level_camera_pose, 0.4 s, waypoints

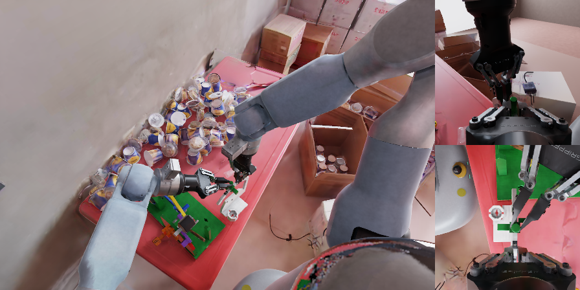R 71 748 408, -6 100 -7, -72 1 70, 8. L 39 710 379, 84 48 24, 25 4 -97, 11. Camera 906, 0 80 60, 100 0 0
R518687352494600493428501570008 L510677345584548524525504403011

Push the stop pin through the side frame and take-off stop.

R518687352494600493429501570000 L509679345584548524526503403000
